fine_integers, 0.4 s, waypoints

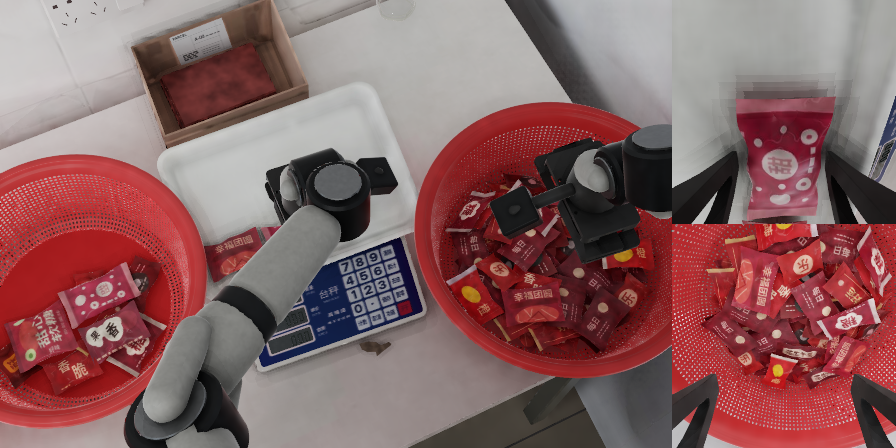R 337 -273 196, 1 -1 -100, 99 -11 1, 84. L 498 -7 95, 0 7 -100, -100 5 0, 56. Camera 48 159 1181, 37 -17 -91, -42 -91 0
33704,-27349,19586,23335,20873,14,8433,49825,-680,9492,-21292,22420,726,5601

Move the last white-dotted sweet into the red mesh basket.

33703,-27357,19581,23360,20849,25,8522,49952,-722,9391,-21258,22361,832,3072
